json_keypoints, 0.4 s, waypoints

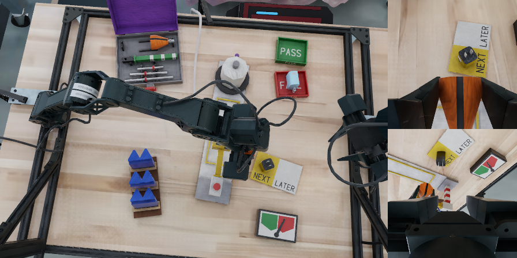R -81 -287 240, -24 52 -82, -91 -42 0, 41. L -69 -112 121, -2 -55 -83, -100 8 -3, 42. Camera -258 27 964, 26 2 -97, 8 -100 0
{"right": {"points": [-51.9, -349.7, 338.8, -53.2, -274.5, 240.4, -108.9, -300.3, 240.5]}, "left": {"points": [-66.9, -45.5, 220.7, -100.1, -109.0, 119.5, -38.0, -114.2, 121.6]}}

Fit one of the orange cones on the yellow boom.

{"right": {"points": [-51.8, -349.7, 338.8, -52.9, -274.5, 240.3, -109.1, -300.6, 240.5]}, "left": {"points": [-65.8, -38.9, 220.8, -77.3, -104.2, 120.4, -57.4, -105.8, 121.1]}}
